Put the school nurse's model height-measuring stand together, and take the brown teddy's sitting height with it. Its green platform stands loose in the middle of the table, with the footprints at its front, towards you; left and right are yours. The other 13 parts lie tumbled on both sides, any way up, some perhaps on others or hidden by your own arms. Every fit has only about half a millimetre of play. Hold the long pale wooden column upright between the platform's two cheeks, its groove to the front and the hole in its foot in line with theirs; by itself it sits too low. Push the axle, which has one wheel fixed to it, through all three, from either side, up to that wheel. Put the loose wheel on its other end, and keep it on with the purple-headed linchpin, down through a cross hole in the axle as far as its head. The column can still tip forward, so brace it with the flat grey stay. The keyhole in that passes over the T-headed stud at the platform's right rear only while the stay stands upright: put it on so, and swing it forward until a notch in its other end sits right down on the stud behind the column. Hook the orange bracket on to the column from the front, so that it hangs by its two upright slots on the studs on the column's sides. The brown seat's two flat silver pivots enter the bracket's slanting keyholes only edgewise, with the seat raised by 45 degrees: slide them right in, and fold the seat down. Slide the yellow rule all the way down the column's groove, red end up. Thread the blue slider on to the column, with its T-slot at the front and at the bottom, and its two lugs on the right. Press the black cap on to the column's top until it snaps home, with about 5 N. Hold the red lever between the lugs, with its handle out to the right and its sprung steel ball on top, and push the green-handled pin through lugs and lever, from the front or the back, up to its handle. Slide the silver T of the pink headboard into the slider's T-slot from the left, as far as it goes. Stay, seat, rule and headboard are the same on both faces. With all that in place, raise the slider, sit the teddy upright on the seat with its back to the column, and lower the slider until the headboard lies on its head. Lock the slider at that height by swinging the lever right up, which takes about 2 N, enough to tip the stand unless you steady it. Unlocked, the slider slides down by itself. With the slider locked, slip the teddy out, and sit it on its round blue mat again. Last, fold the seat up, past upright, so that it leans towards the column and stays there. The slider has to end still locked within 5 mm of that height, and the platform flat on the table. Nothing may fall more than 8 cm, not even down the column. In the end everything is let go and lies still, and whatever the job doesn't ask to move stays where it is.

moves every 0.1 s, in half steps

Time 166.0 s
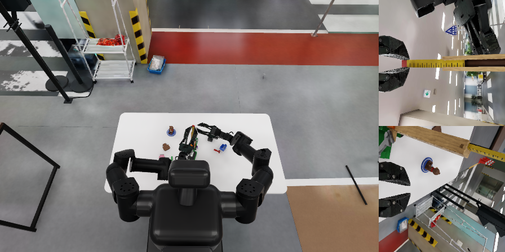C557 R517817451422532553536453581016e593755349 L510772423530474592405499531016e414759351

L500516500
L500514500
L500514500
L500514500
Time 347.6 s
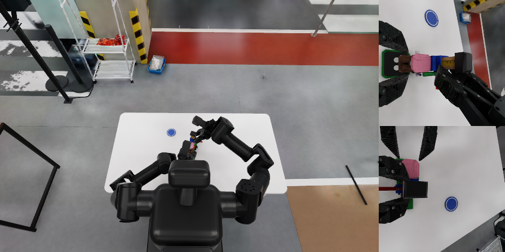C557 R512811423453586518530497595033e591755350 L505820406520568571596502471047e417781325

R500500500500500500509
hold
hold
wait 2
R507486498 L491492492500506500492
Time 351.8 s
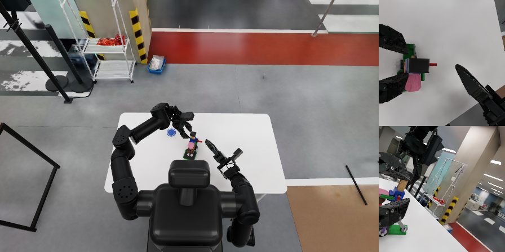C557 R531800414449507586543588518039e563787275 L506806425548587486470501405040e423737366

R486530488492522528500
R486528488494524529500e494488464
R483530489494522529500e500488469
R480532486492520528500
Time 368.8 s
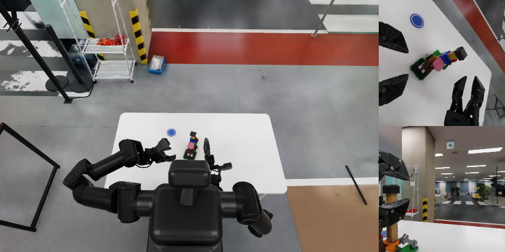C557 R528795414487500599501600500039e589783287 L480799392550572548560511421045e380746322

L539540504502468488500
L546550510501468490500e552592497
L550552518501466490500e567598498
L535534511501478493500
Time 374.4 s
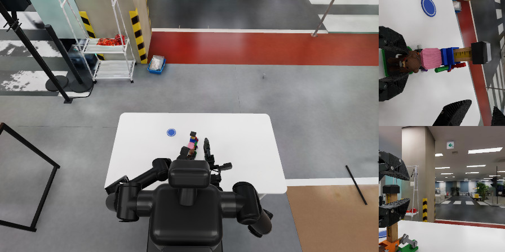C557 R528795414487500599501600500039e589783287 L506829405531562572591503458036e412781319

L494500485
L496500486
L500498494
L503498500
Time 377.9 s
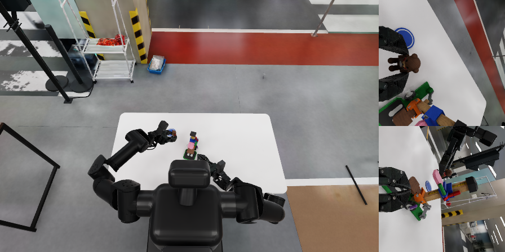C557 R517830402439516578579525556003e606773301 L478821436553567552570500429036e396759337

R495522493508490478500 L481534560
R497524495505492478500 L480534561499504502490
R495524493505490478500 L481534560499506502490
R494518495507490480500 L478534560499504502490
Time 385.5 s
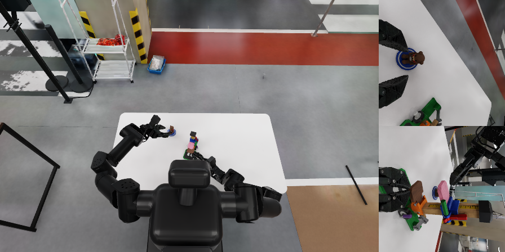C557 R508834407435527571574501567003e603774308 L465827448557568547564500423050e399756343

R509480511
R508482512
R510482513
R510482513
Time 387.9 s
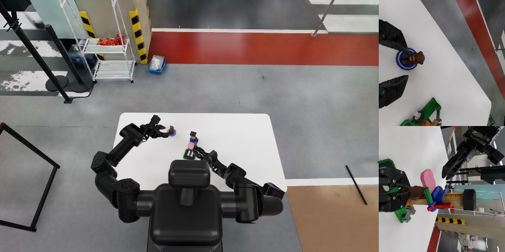C557 R511828413436526572574500567003e606771311 L465827448557568547564500423050e399756343

R510500479
R521494466
R527488462
R520490473
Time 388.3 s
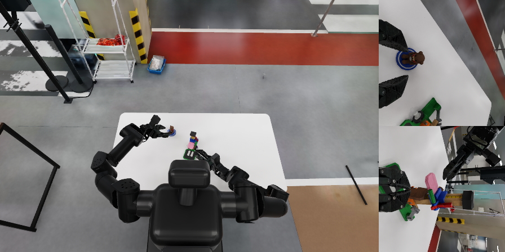C557 R514826408436527572575500567003e610768308 L465827448557568547564500423050e399756343

R520490483500500500537
R520488485500500500537
R522490487500500500530
R517492489500500500513
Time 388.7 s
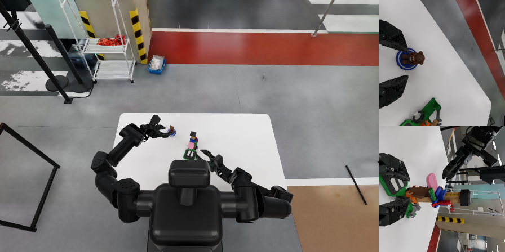C557 R518824405436526572575500567037e613765306 L465827448557568547564500423050e399756343

R515494492
R511494493
R511492493
R511492493
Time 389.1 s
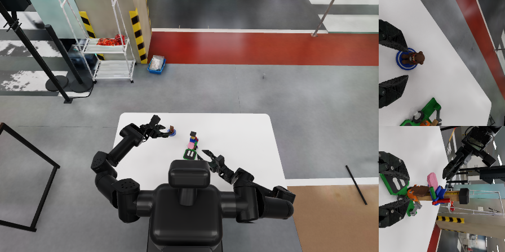C557 R520823404436527572575500567039e615763305 L465827448557568547564500423050e399756343

R514492493
R508496496
R504498498
hold
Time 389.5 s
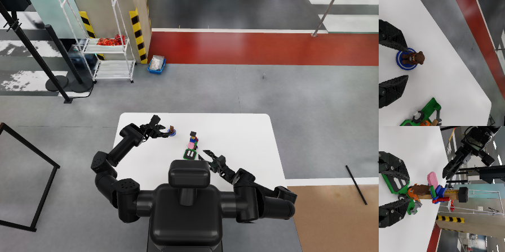C557 R522823403436527572575500566039e616762304 L465827448557568547564500423050e399756343

hold
hold
hold
hold
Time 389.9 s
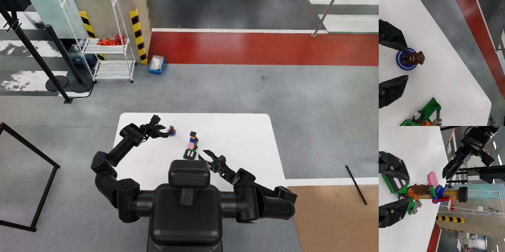C557 R522823403436527572575500566039e616762304 L465827448557568547564500423050e399756343

hold
hold
hold
hold
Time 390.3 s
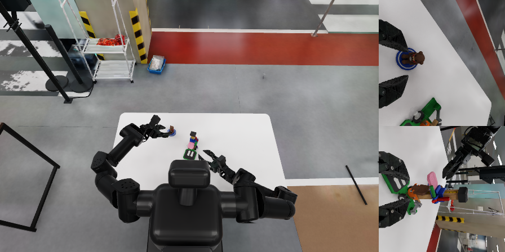C557 R522823403436527572575500567039e616762304 L465827448557568547564500423050e399756343

hold
hold
hold
hold
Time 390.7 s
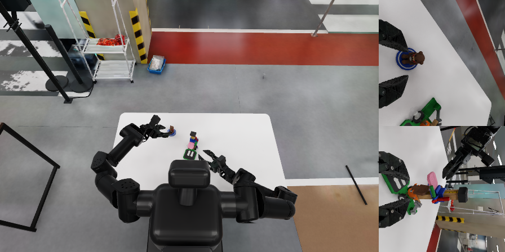C557 R522823403436527572575500567039e616762304 L465827448557568547564500423050e399756343

done
